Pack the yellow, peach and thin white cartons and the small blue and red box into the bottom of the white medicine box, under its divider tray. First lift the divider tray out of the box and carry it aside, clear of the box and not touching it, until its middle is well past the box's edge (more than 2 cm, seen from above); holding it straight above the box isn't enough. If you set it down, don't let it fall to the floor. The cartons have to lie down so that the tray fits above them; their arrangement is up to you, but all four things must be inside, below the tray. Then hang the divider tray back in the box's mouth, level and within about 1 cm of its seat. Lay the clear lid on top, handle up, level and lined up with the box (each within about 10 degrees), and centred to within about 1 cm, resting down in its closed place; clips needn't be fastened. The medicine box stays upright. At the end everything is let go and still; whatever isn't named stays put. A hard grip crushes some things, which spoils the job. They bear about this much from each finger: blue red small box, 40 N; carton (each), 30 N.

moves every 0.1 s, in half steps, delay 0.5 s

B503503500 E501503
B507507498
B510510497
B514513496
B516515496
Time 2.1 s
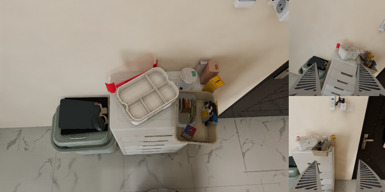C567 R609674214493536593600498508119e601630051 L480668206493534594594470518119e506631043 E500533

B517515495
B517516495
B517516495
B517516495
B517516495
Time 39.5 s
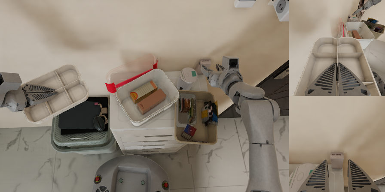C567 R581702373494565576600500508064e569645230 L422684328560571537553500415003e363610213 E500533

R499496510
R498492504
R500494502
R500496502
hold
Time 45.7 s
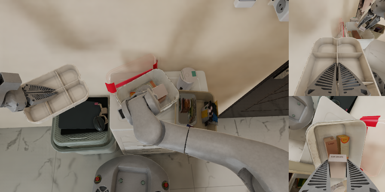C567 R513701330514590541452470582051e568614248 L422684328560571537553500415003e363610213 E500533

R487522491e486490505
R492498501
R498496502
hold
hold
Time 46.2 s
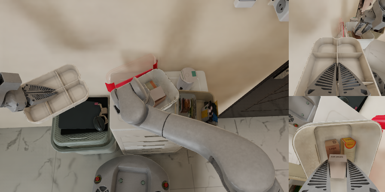C567 R511711333520592533450481584051e555614252 L422684328560571537553500415003e363610213 E500533

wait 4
R498500498500498500514
R498500500500498500514
R498500500500500500509
hold
hold
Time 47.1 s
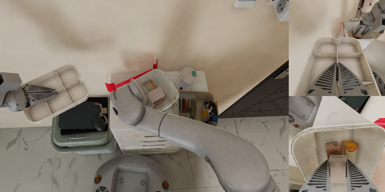C567 R510712332520593532450481584051e554612252 L422684328560571537553500415003e363610213 E500533

hold
hold
R498478496
R496456494
R498438494508500505500
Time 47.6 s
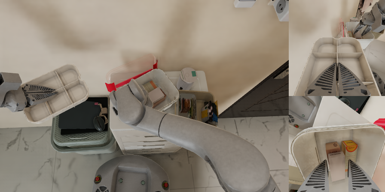C567 R510712333519593532449481584063e554612252 L422684328560571537553500415003e363610213 E500533

R504434496517500511500e556448498
R516438497525500514500e579456488
R526442496529502516500
R546456478517496513500
R563462463507488509500
R579472454492480501500
R584482445477474494500
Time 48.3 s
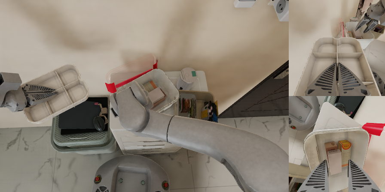C567 R508701331514591540450472582063e562605252 L422684328560571537553500415003e363610213 E500533

R582482447475474492500
R580484447475474492500
R578486446475474492500
R580484447475476492500
R580492445475476492500
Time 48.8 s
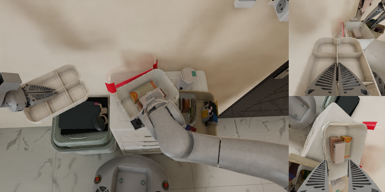C567 R520692322502589545444464574063e585598242 L422684328560571537553500415003e363610213 E500533

R578500446475474492500
R570530446477476492500
R562554451481480493500
R547558462486486495500e502498496
R532550471490492497500e496494502
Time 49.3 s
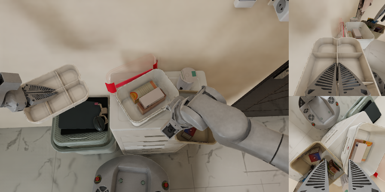C567 R540689308501597524425485565063e598590231 L422684328560571537553500415003e363610213 E500533

R511516493498494498500
R504504498
R504502498
R504502496
R504502496
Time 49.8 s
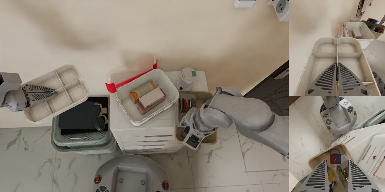C567 R554699297504600507415499553063e601590227 L422684328560571537553500415003e363610213 E500533

hold
hold
hold
hold
R500520502500500498496
R502542502
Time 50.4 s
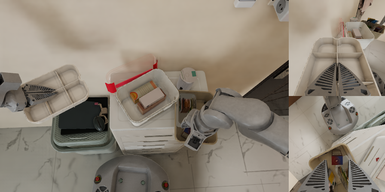C567 R555700296504600507414500551063e601590227 L422684328560571537553500415003e363610213 E500533

R504558502
R506564504
R506558502
R506552500
R504530502
R504512502
R502504504
R502502502
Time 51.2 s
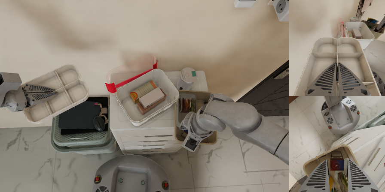C567 R556711297504600507413500550059e599593229 L422684328560571537553500415003e363610213 E500533

hold
hold
hold
R502500500500500500495
R500500500500500500495
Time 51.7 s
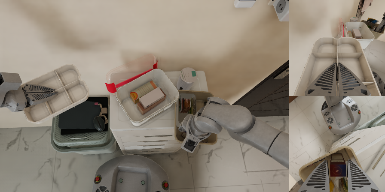C567 R556716297504600507413500550059e598596230 L422684328560571537553500415003e363610213 E500533

R500500500500500500491
R500500500500500500491
R500500500500500500491
R500500500500500500491
R500500500500500500491
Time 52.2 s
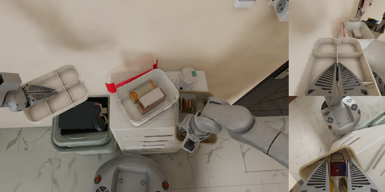C567 R556716297505600507414501551055e598596230 L422684328560571537553500415003e363610213 E500533

R500500500500500500491
R500500500500500500495
R500500500500500500495
R500500500500500500495
R500500500500500500506
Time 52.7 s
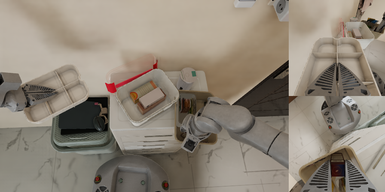C567 R556716297505600507414501551042e598596230 L422684328560571537553500415003e363610213 E500533

hold
hold
R500472500
R500446498
R496408498
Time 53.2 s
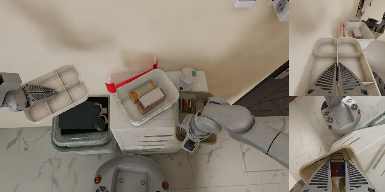C567 R556716297505600507414501551042e598596230 L422684328560571537553500415003e363610213 E500533

R494384500
R491370513
R487368519
R470394528502504502500
R457418534502510502500
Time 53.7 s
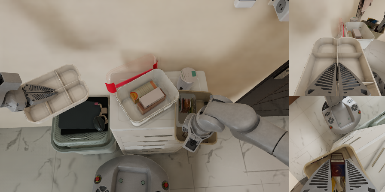C567 R557710296505600506414502551042e599593229 L422684328560571537553500415003e363610213 E500533

R423454542502520502500e446450551
R394476551504530502500e423454566
R380484560506532500500
R372490558504534500500
R372502550502534500500
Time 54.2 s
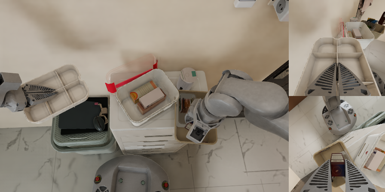C567 R553682299504600506415500553042e598583229 L422684328560571537553500415003e363610213 E500533

R369504547502534500500
R373524538502526500500e373518548
R376544528500518500500e375532536
R409540519500510500500
R432532507500506502500
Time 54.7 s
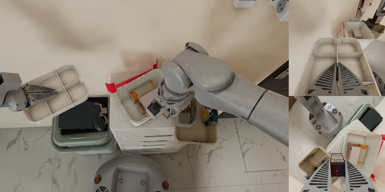C567 R525677313504600508433497574042e578577245 L422684328560571537553500415003e363610213 E500533

R466518499
R484506495
R494498498
R496498498
R496498496
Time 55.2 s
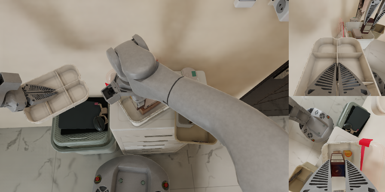C567 R498683322505600508448495585042e552583255 L422684328560571537553500415003e363610213 E500533

R496498496
R496498498
hold
hold
hold
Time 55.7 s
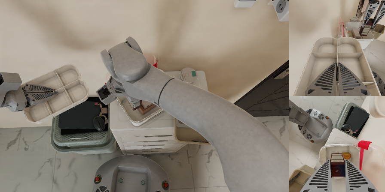C567 R496685322505600508449495586042e549586255 L422684328560571537553500415003e363610213 E500533

hold
R498526502
R496554502
R496590504502498498500
R498612506
R498610500
R496600498502498498500
R498572496
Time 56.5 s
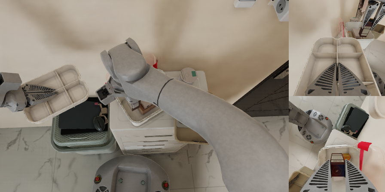C567 R494688322504600508449495586042e548588255 L422684328560571537553500415003e363610213 E500533

R500548494
R506524502
R506510502
R504504502
R504502502
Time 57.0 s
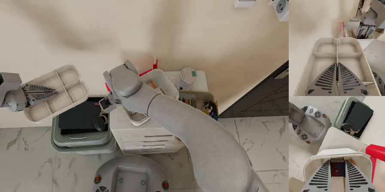C567 R493711323504599510449493586042e543601255 L422684328560571537553500415003e363610213 E500533

R504502502
R504502502
hold
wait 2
R500500500500498500516
R500500500500498500516
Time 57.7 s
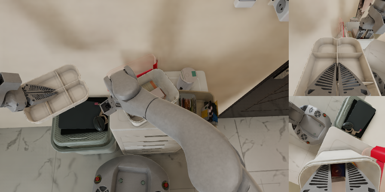C567 R493715323505599510449494586042e542605254 L422684328560571537553500415003e363610213 E500533

R500500500500500500510
hold
hold
hold
hold
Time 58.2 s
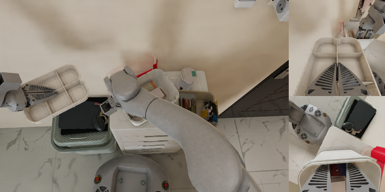C567 R493715323505599510448494585051e542605254 L422684328560571537553500415003e363610213 E500533

R500476500
R502454498
R504422498
R504402496
R516388495 L524500494
R525380492500504502500 L547498488
R552402498500512504500 L588500477
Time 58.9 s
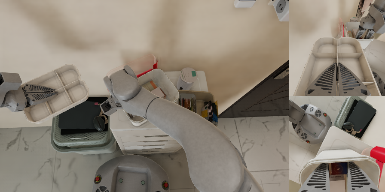C567 R494713323505599510448494585056e543603255 L422684328560571537553500415003e363610213 E500533

R572426502499518508500 L614500471e508542497
R603456504497528510500 L629500463e514554505
R621472506495534512500e590472471 L633502463
R633482505495536512500e589482465 L634500469
R627478510497534512500 L637492477502500496500
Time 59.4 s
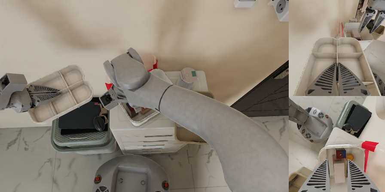C567 R498690321505599510449494586056e552587255 L428684327559571538553501415003e363611213 E500533

R627482506495534514500 L638490495
R629484504493536515500 L641494505
R631482506495536514500 L635490531
R629482506495536514500 L630490550504498498500
R623484506495534514500 L624492564
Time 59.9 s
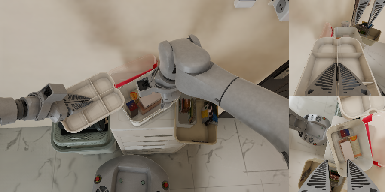C567 R526682322498600506473494596056e572580249 L459685320559572538554500416003e368623218 E500533

R619488505495532512500 L622494566e593494583
R588494501495524510500 L599502560e578486566
R558496501496516506500 L581506554
R524498500498508504500 L549536534
L526556520
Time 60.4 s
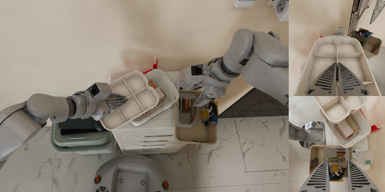C567 R558678323488599504505497600056e588583240 L492687325559571538554500416003e386634234 E500533

R492498499e498482498 L509562511
R492496499e498478500 L502558504
R493486509 L500542502
L500530500
L500514502
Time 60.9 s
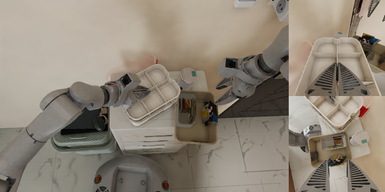C567 R576677324483599503521500598056e591586238 L512694336560570538554500416003e402635246 E500533

L500506500
hold
hold
hold
hold
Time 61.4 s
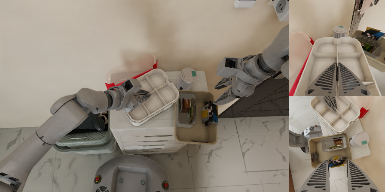C567 R575676324482598503521500598056e591584238 L513705337560570539554500416003e404637245 E500533

hold
L500500500500498500539
L500500500500498500539
L498500500500500500524
L498500500500500500505
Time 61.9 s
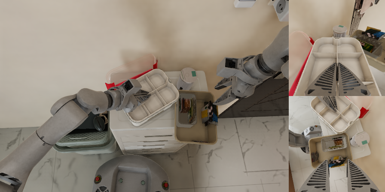C567 R575676323482598503521501598056e591584238 L513705337560570539554500416003e404638245 E500533

hold
hold
hold
L492474497
L485450493
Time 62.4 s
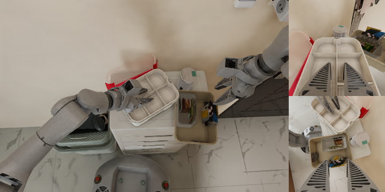C567 R575676323482598503521501598056e591584238 L513705336560570539555500416040e404638245 E500533

L471442484500498498500
L458444479502498494500
L421460464503496488500
L393472448505496482500
L379492442504496478500
L377506442504494474500
L388530455506494471500
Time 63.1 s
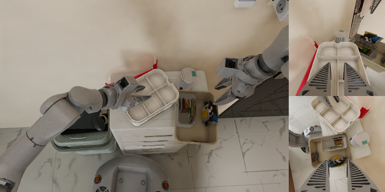C567 R575676323482598503521501598056e591584238 L509695335561568540555500417040e398637241 E500533

L405550466506496471500
L414562483504494470500
L422564498505492467500
L426564508507490467500
L429560514509490467500
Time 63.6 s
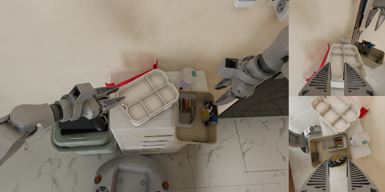C567 R575676323482598503521501598056e591584237 L481684328571551549559494420040e377640217 E500533

L443546513508492473500
L459534513506494479500
L481512510503498488500
L497498506
L502490504
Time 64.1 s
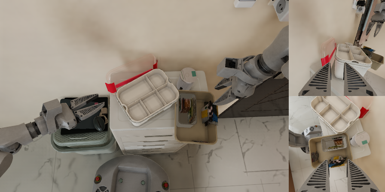C567 R575676323482598503521501598056e591584237 L460697327579526556561483422040e375646201 E500533

L502494502
L502494502
L502496500
hold
hold
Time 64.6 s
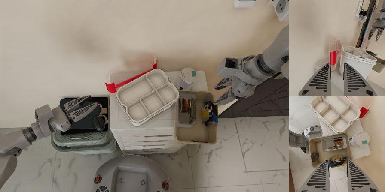C567 R575676323482598503521501598056e591584237 L453704329579515559561478424040e381652204 E500533

hold
L516506521
L530512544
L544514567
L551514578
L548508566
L542500553
